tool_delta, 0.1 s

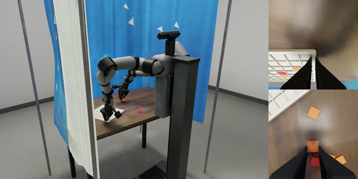R -115 676 1629, -30 94 -16, -44 1 90, 24. L -203 702 1296, -22 97 13, -50 0 -87, 7. Camera 719, 0 34 94, 100 0 0

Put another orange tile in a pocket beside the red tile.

R531481506503500487494 L500500500500500500495
